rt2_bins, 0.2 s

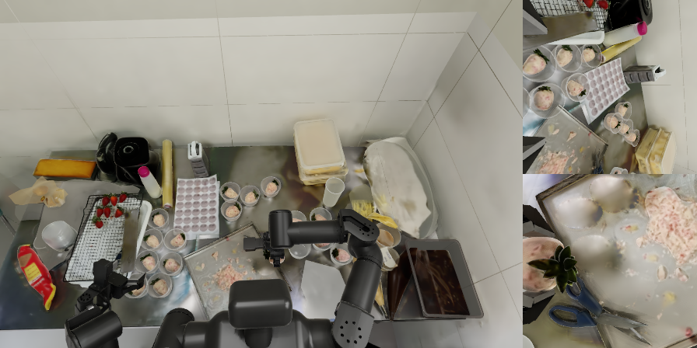R 340 -70 87, -1 0 -100, 100 3 -1, 62. L 253 438 257, 76 -30 -57, -37 -93 0, 107. Camera -84 -7 1345, 55 -1 -83, -1 -100 0

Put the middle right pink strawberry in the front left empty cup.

0 146 89 128 128 128 104 112 128 128 128 128 128 128 0
